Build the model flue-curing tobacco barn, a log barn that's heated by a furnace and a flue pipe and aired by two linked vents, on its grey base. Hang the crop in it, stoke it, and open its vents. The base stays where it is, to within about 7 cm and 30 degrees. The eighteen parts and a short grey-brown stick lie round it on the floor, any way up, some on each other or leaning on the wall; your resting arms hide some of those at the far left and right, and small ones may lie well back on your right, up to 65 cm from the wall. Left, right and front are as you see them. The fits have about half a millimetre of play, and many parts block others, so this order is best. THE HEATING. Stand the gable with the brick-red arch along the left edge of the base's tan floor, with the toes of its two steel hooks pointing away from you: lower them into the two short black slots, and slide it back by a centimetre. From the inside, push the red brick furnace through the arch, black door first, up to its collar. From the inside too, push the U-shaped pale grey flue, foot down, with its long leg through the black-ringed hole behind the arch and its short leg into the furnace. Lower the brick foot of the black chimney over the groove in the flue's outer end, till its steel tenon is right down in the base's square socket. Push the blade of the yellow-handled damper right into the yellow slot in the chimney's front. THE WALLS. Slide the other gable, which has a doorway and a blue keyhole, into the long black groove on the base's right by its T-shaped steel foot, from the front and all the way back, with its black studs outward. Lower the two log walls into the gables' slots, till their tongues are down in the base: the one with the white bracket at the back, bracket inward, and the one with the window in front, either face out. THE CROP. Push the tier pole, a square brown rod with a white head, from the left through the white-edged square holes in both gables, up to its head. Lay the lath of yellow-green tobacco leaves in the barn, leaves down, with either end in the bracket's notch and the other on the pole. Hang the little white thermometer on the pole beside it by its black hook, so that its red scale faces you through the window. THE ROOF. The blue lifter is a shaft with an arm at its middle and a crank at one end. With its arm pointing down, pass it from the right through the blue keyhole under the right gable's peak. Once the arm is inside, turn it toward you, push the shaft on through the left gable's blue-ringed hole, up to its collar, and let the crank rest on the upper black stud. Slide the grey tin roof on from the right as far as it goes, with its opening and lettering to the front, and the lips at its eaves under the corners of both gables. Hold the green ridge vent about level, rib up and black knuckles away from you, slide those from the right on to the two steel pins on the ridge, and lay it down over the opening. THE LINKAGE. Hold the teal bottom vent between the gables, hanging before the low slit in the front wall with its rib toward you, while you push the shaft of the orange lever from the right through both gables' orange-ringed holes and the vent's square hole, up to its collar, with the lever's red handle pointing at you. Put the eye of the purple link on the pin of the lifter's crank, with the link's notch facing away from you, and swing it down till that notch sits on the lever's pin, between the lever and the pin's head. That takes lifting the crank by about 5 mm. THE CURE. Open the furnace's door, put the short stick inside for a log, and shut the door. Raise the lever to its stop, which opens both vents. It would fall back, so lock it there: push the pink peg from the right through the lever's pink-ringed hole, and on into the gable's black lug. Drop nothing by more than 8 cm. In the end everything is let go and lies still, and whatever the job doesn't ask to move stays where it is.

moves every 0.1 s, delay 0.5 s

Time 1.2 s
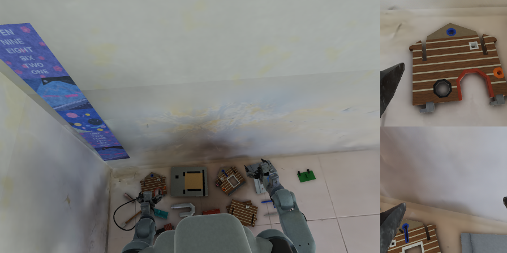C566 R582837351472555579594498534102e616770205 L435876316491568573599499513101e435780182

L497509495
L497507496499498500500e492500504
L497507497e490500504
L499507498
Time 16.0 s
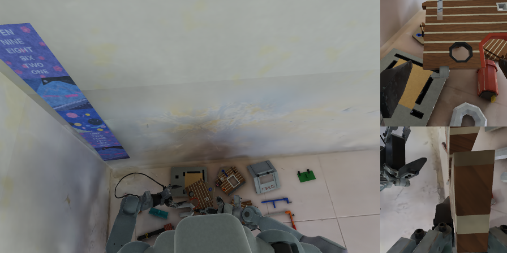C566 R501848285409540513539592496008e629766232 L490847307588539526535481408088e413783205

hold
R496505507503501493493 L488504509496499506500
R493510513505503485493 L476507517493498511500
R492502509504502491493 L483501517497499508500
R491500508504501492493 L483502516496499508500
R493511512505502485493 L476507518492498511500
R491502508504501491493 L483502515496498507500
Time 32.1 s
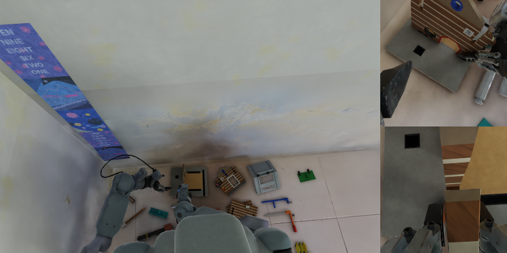C566 R486889320499586552600501501021e571797256 L466854324565574517551474418088e401779224

R501480487
R499474484499499500500
R498473484
R504476483500497501540
R511480480501493501540
R523490482502488501534
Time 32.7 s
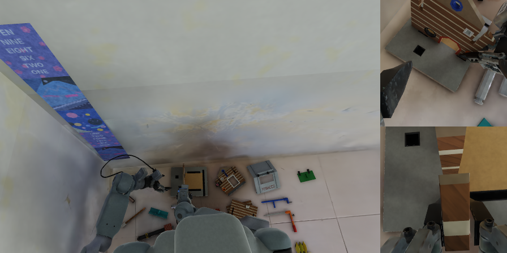C566 R487886318499586552600501501021e572797255 L466854324565574517551474418088e401779224

R527497482502484502515
R523500488501489501506
R520499487501489501500e536486494
R522498485502485503500e544479495
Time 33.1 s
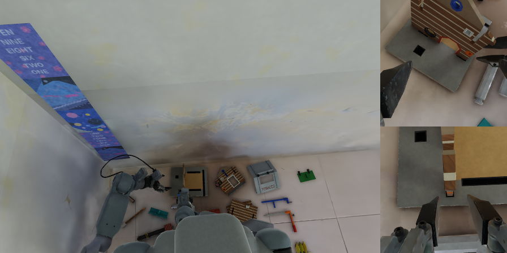C566 R489877311496586551600501506051e580796252 L466854324565574517551474418088e401779224

R525502487501489501500
R523501488502489501500
R523499485502485503500
R525502488501489500500
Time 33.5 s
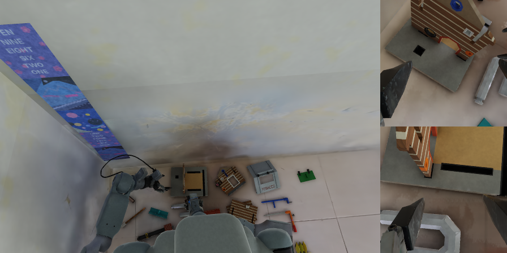C566 R497876305484584551597504525066e598790252 L466854324565574517551474418088e401779224

R522500490502489501500
R522499487502485503500
R526503489501489500500
R522501491502488501500
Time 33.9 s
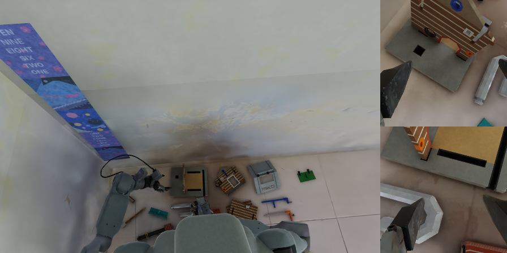C566 R508877298472583548590506543066e612781251 L466854324565574517551474418088e401779224

R523500488503484503500
R532505489503482501500e523470500
R527506491502482501500
R524506496502483501500
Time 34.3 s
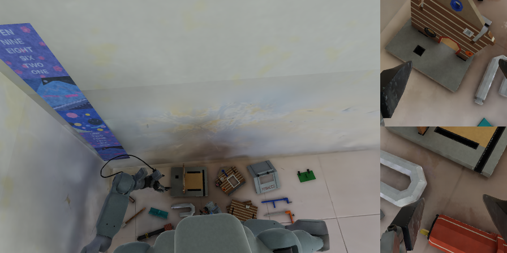C566 R518878293463582544582506558066e625770252 L466854324565574517551474418088e401779224

R522507499503482501500
R520508501503482502500
R519508502503482502500
R517509504503483501500
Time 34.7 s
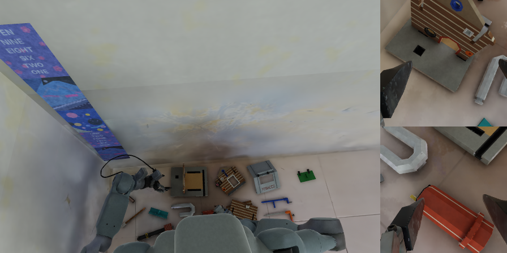C566 R526879286448578535564508577066e633759254 L466854324565574517551474418088e401779224

R515509505503483501500
R514508506503482501500
R514508507503482501500
R509506507503490501500
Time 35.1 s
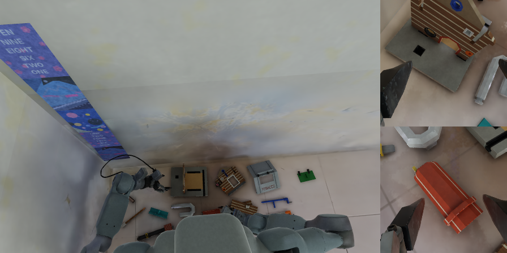C566 R533881284437574522540507591066e636753256 L466854324565574517551474418088e401779224

R508506506502492501500
R507505501501489501500
R508505506502489501500
R507505506503489501500e496506503
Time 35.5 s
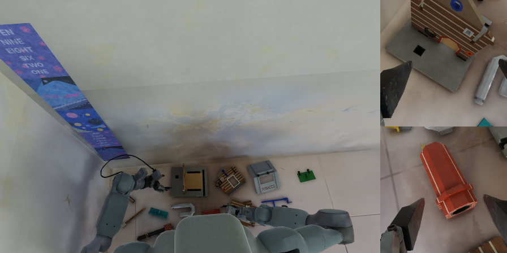C566 R538883284431572507514504599066e636752260 L466854324565574517551474418088e401779224

R508506504502489501500e495506503
R507505506502490501500
R506504507502493500500
R503502506
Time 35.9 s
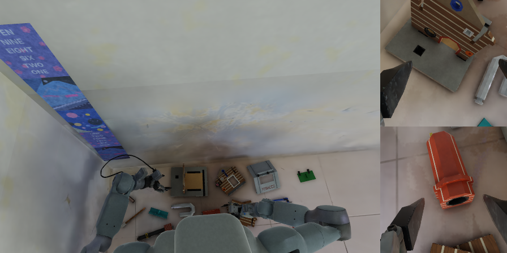C566 R541885285429570498500503600066e635754263 L466854324565574517551474418088e401779224

R501501502
hold
hold
hold
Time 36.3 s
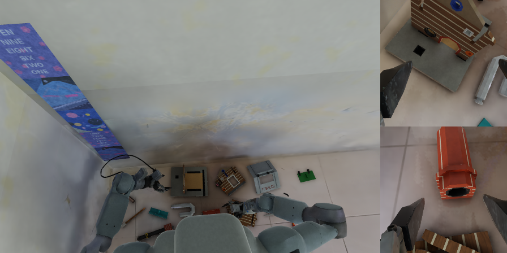C566 R543887285429569489486500599066e633755264 L466854324565574517551474418088e401779224

R494506501
R489511501
R490510500
R494509499
R496509499
R494507499
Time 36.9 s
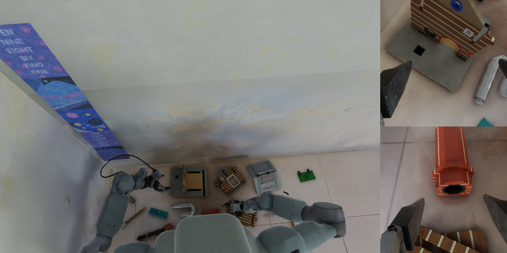C566 R543888286429570489485500599066e632756265 L466854324565574517551474418088e401779224

R497505499
R498504499
R497505499
R495506499
